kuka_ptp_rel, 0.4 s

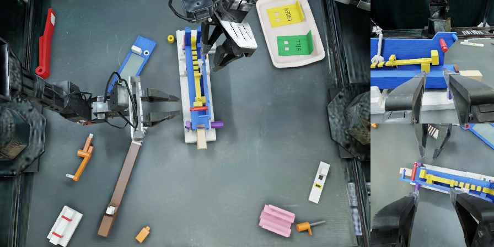R joints -30 3 4 36 72 -50, 101 -52 218, -38 43 -82, 92 28 -28, 39. L joints 7 22 57 5 -79 -1, 37 25 100, 3 -100 -2, -100 -3 1, 20. Camera -199 8 874, 24 0 -97, -4 -100 -1

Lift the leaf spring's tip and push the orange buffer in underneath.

R: PTP_REL {A1 6.54, A2 -0.78, A3 1.84, A4 0.86, A5 -4.83, A6 -0.72}
R: GRIP(39.2)
L: PTP_REL {A1 -0.25, A2 -8.56, A3 1.41, A4 -1.55, A5 12.79, A6 1.65}
L: GRIP(19.5)
